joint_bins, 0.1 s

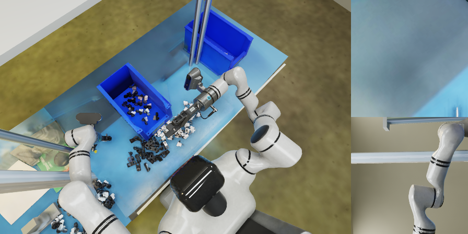R joints 10 95 -76 -102 -42 -83 205, 233 -53 381, -1 99 14, 0 14 -99, 62. L joints -79 -92 151 29 84 62 -162, 513 180 20, 23 -2 -97, -64 -76 -13, 42. Camera 122 27 907, 24 -22 -95, -68 -73 0

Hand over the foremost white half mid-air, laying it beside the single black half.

128 128 128 128 128 128 128 255 128 139 129 147 129 131 117 175
